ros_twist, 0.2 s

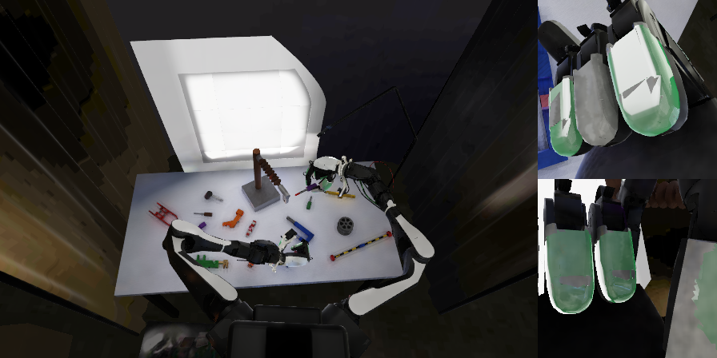R 479 -104 270, -49 80 -36, -85 -52 0, 18, tips 45 98 72, 49 54 77, 24 79 11, 36 79 -5, 51 78 -21. L 325 -61 117, 82 -19 -53, -41 -85 -34, 31, tips 21 -104 68, 22 -45 71, 16 -78 7, 32 -76 -5, 50 -74 -17. Camera -192 45 1306, 56 2 -83, 3 -100 0

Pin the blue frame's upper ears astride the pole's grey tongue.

right_twist: {linear: {x: 0.001, y: 0.002, z: -0.001}, angular: {x: 0.00, y: 0.00, z: 0.00}}
right_gripper: {position: 0.000}
right_thumb: {thumb_x: 0.000, thumb_y: 0.000, thumb_z: 0.000}
right_index: {index_x: 0.000, index_y: 0.000, index_z: 0.000}
right_middle: {middle_x: 0.000, middle_y: 0.000, middle_z: 0.000}
right_ring: {ring_x: 0.000, ring_y: 0.000, ring_z: 0.000}
right_little: {little_x: 0.000, little_y: 0.000, little_z: 0.000}
left_twist: {linear: {x: 0.048, y: -0.052, z: -0.077}, angular: {x: -0.35, y: 0.62, z: -0.04}}
left_gripper: {position: 0.037}
left_thumb: {thumb_x: 0.000, thumb_y: 0.000, thumb_z: 0.000}
left_index: {index_x: 0.000, index_y: 0.000, index_z: 0.000}
left_middle: {middle_x: 0.000, middle_y: 0.000, middle_z: 0.000}
left_ring: {ring_x: 0.000, ring_y: 0.000, ring_z: 0.000}
left_little: {little_x: 0.000, little_y: 0.000, little_z: 0.000}
